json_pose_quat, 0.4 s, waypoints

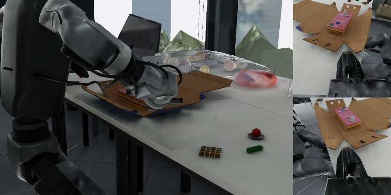R 182 -184 65, 36 81 -47, 92 -40 2, 0. L 189 186 63, 33 -82 -47, -93 -36 -1, 0. Camera -313 -909 326, 54 80 -27, 83 -56 0
{"right": {"position": [0.182, -0.184, 0.065], "rotation": [0.277, -0.714, -0.474, -0.435], "gripper": 0.000}, "left": {"position": [0.189, 0.186, 0.063], "rotation": [0.286, 0.706, -0.486, 0.428], "gripper": 0.000}}

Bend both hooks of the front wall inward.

{"right": {"position": [0.164, -0.186, 0.050], "rotation": [0.287, -0.713, -0.478, -0.426]}, "left": {"position": [0.174, 0.189, 0.050], "rotation": [0.293, 0.701, -0.496, 0.421]}}
